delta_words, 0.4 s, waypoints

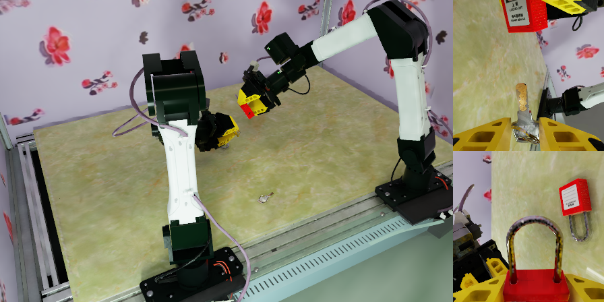R 51 564 1009, -81 51 -29, 41 85 34, 38. L 15 571 894, 87 23 44, 35 -92 -20, 20. Camera 693, 0 58 81, 100 0 0

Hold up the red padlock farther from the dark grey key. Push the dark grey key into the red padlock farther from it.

R left 9 up 52 near 15 tipnear 5 ccw 3 tipleft 20 close 38 L right 28 up 48 away 3 tipaway 7 cw 2 tipright 8 close 20
